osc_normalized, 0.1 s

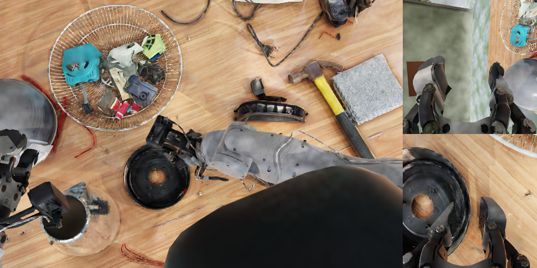R 406 15 22, 39 51 -76, 69 -71 -12, 33. L 443 255 355, 79 -56 -24, -30 -3 -95, 59. Camera 180 26 1110, 21 -9 -97, -39 -92 0

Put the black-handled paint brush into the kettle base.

[-0.009, -0.003, 0.073, -0.001, 0.004, 0.000, 0.44, 0.000, 0.000, 0.000, 0.000, 0.000, 0.000, 0.00]
